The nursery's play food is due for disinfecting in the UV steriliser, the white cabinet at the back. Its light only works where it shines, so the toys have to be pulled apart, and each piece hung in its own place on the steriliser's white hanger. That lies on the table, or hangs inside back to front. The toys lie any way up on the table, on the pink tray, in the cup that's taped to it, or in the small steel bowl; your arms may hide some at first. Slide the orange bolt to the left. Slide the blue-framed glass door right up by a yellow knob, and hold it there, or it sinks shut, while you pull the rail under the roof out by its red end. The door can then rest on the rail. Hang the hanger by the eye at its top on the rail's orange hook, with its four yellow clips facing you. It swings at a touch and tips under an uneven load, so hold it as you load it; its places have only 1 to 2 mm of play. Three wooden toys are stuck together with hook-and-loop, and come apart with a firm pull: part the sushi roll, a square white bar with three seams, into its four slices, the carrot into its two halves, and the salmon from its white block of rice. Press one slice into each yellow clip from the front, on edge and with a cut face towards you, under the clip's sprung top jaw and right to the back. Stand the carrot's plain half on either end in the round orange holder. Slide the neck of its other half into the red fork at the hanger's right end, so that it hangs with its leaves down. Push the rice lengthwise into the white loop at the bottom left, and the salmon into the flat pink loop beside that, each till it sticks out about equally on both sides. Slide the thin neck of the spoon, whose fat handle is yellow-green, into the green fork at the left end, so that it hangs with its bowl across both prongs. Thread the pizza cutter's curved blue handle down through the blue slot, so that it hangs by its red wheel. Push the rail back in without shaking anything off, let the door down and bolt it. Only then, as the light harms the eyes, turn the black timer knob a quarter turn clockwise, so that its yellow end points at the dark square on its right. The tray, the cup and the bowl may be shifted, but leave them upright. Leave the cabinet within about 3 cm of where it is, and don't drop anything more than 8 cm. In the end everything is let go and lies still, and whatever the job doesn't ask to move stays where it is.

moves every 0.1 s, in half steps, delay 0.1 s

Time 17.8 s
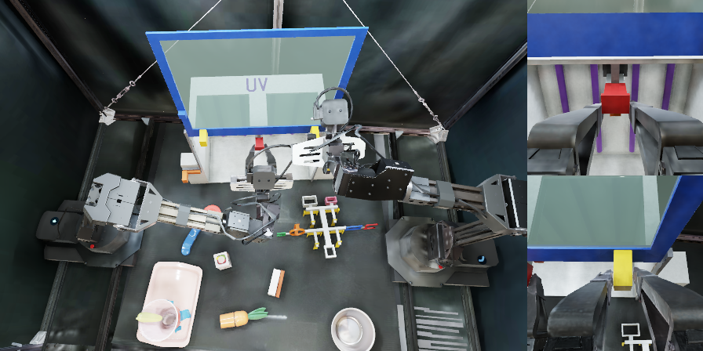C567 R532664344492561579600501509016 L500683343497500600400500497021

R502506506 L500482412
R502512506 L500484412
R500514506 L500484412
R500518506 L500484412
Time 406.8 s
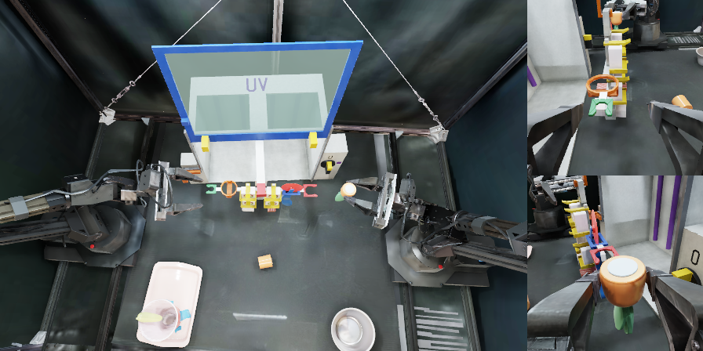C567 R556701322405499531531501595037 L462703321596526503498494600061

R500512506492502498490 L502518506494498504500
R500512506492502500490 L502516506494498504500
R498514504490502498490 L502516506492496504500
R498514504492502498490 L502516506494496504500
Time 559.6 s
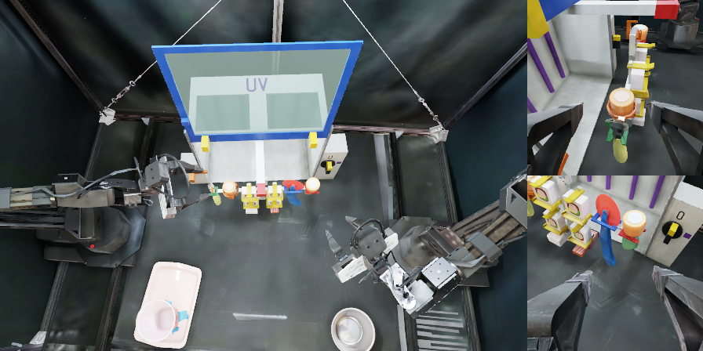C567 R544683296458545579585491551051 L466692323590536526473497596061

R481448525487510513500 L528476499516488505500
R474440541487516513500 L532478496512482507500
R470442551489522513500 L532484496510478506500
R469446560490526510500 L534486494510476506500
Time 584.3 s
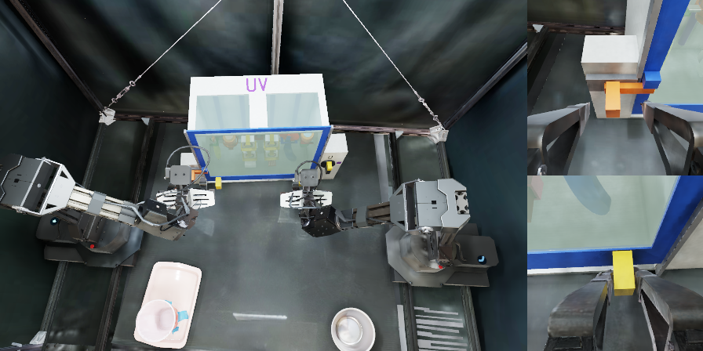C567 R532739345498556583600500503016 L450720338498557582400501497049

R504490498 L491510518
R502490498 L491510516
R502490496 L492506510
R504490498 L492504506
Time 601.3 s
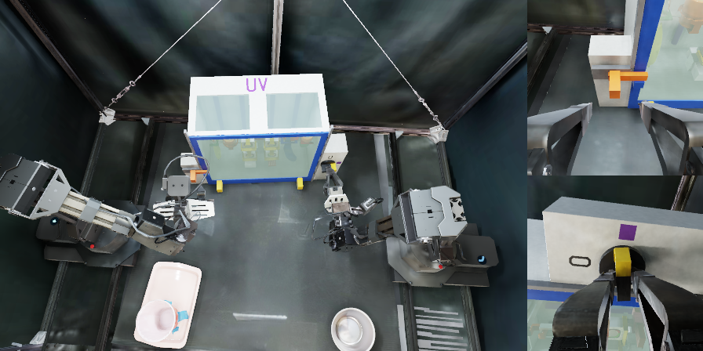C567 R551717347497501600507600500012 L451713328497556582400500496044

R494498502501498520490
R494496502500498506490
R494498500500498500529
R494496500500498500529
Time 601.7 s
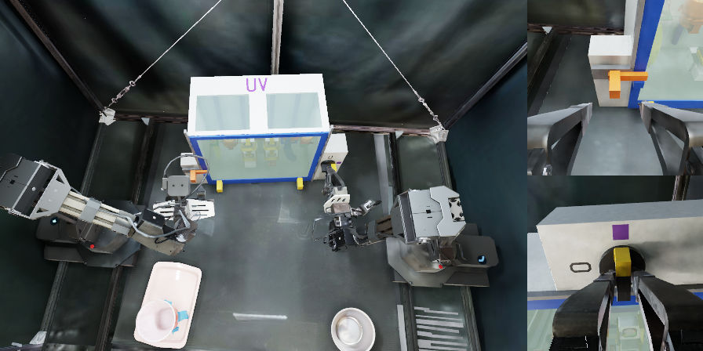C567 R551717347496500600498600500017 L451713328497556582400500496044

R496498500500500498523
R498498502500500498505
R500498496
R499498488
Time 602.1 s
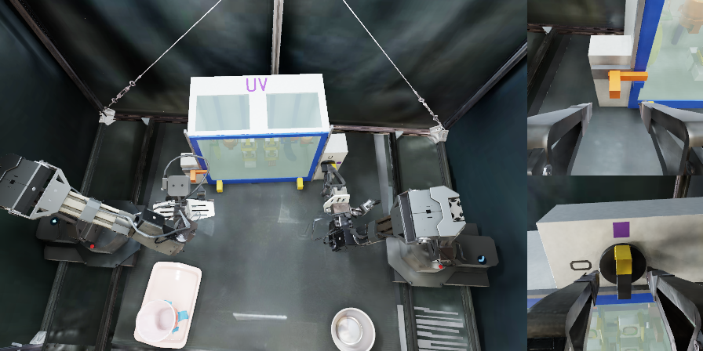C567 R551717347496500600498600500039 L451713328497556582400500496044

R500498468
R498498454
R500498452
R500498468
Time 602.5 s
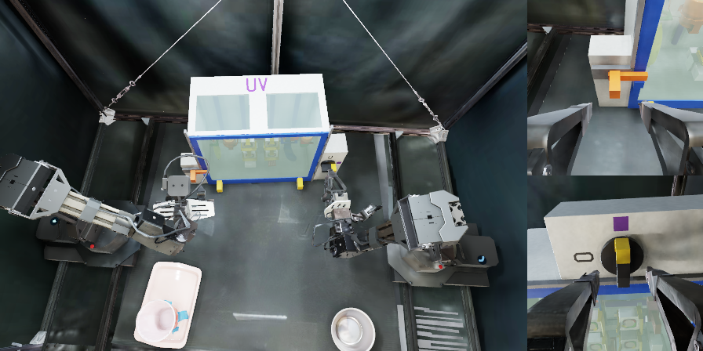C567 R551717341496500600498600500039 L451713328497556582400500496044

R499498474
R501500476
R499498476
R497500478
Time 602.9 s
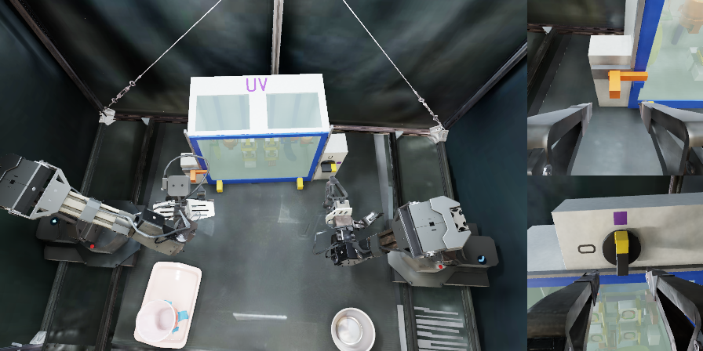C567 R552717337496500600499600500039 L451713328497556582400500496044

R497500480
R497500480
R495500482
R497500486
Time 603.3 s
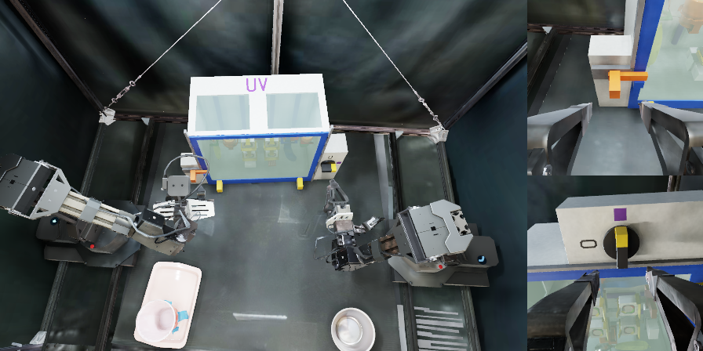C567 R552716334496500600498600500039 L451713328497556582400500496044

R497500488
R496500492
R496500494
R496502496
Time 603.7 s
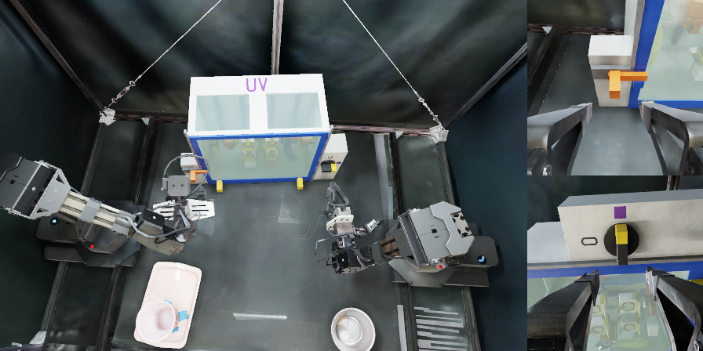C567 R552716333496500600498600500039 L451713328497556582400500496044

R496502498
R496500498
R496500498
R496500498
R496500498
R496500498
R496500496
R496500498
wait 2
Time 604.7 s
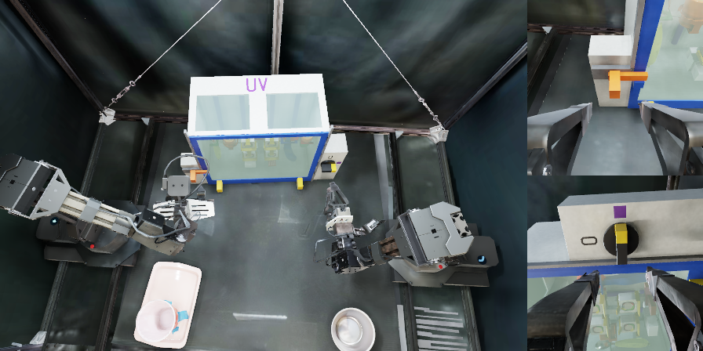C567 R552716333496500600498600500039 L451713328497556582400500496044

hold
hold
hold
hold
hold
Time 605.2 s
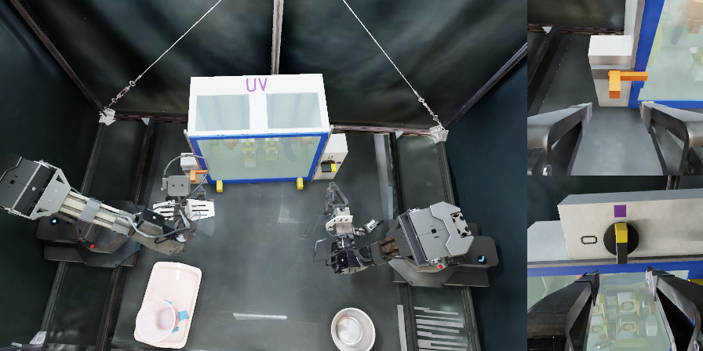C567 R552716333496500600499600500039 L451713328497556582400500496044

hold
hold
hold
hold
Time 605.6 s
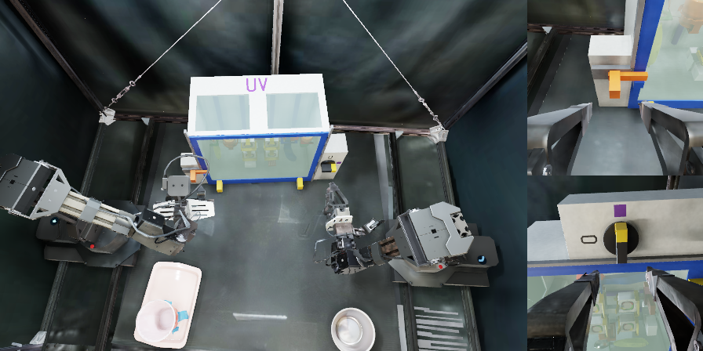C567 R552716333496500600499600500039 L451713328497556582400500496044

hold
hold
hold
hold
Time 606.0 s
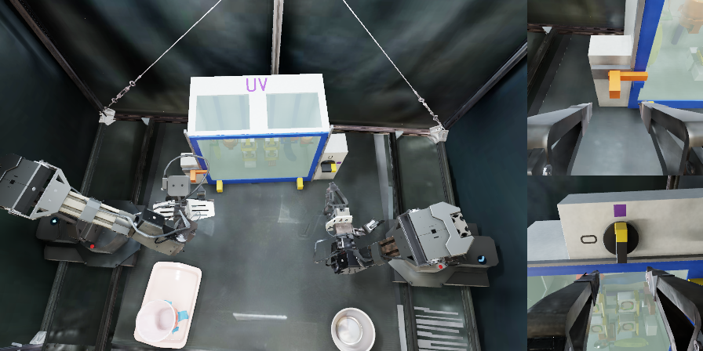C567 R551716333496500600499600500039 L451713328497556582400500496044

hold
hold
hold
hold
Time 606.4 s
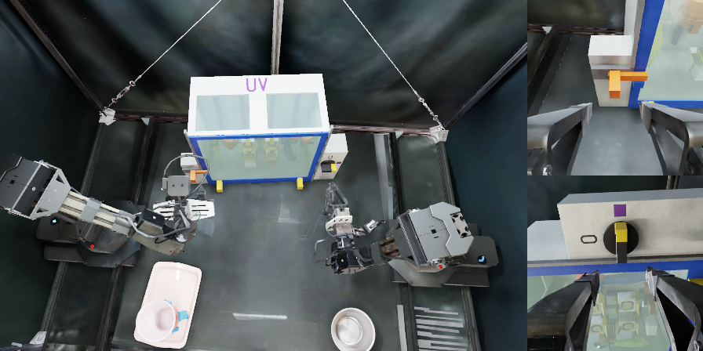C567 R551716333496500600499600500039 L451713328497556582400500496044

done
